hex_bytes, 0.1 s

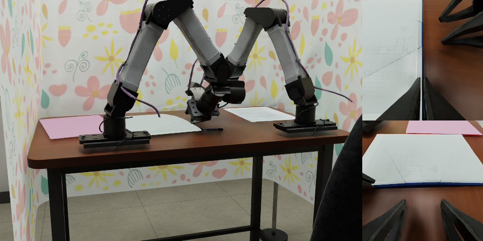R 40 266 1438, -76 55 -34, -42 -2 91, 53. L 44 273 1324, -36 67 65, 89 3 46, 4. Camera 299, 0 20 98, 100 0 0

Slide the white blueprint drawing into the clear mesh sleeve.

8017707AE7A67F37FE7E88127FF82B7FF781803FFF
